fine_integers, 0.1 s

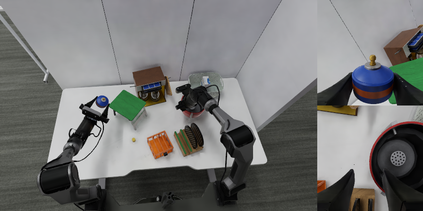R 417 -154 146, 30 12 -95, 36 -93 0, 42. L 400 268 250, 92 -38 -9, -37 -79 -48, 58. Camera -97 25 1035, 51 -4 -86, -6 -100 0
41702,-15436,14566,-29896,-5615,-4913,4157,40047,26826,24982,-20389,9769,-20651,5775

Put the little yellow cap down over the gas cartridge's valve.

40526,-11944,14953,-29312,-6965,-5001,4018,40047,26826,24986,-20398,9763,-20632,1726
